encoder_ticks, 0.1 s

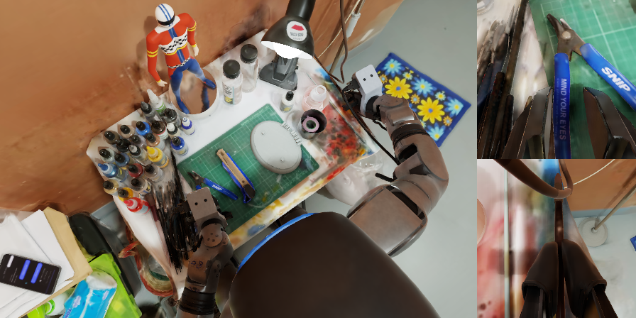R joints -1 -55 -8 39 41 14 30, 219 -426 11, 70 -9 -71, -12 -99 0, 4. L joints -7 24 -40 -22 -41 39 43, 219 38 19, 69 -19 -70, -27 -96 0, 23. Camera 98 25 739, 20 -15 -97, -60 -80 0
2042,1426,1958,2495,2512,2206,2391,4,1968,2321,1591,1802,1580,2488,2534,23

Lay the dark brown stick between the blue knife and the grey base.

2210,1403,1878,2275,2592,2278,2320,0,1971,2352,1628,1689,1522,2576,2567,24
